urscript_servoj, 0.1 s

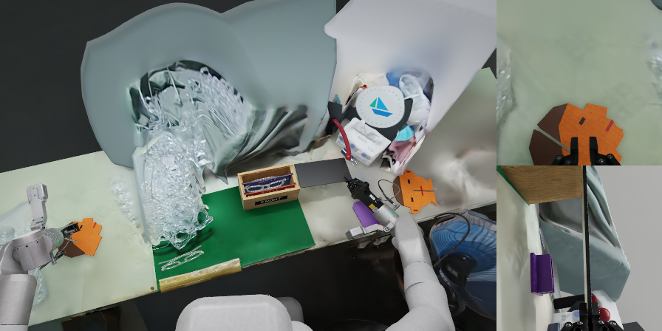R joints 22 43 -35 -37 -63 -49 -53, 520 -364 73, 79 61 6, 2 -12 99, 4. L joints 18 68 -17 -98 -97 56 32, 411 523 86, 48 13 -87, 27 -96 1, 12. Camera 73 -12 1133, 44 -2 -90, -6 -100 -1
servoj([0.3837, 0.7466, -0.6168, -0.6417, -1.0955, -0.8592, -0.9333]) # right
rq_move(241) # right
servoj([0.3134, 1.1889, -0.2897, -1.7171, -1.6894, 0.9834, 0.5512]) # left
rq_move(211) # left

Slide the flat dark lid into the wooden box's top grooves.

servoj([0.3842, 0.7486, -0.6181, -0.6476, -1.0969, -0.8619, -0.9332]) # right
rq_move(255) # right
rq_move(215) # left
